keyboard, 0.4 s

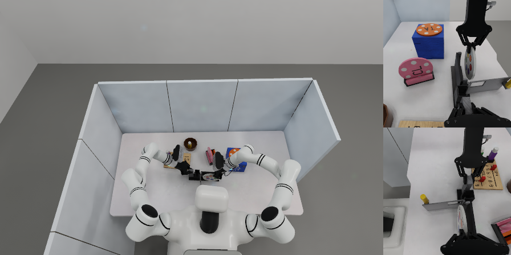R 115 1262 526, -41 91 2, 5 0 100, 6. L -30 1294 568, 66 75 -3, -5 0 -100, 16. Camera 1381, -1 82 57, 100 2 0

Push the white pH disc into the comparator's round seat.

R> a4 f7 w4 x6 L> x16
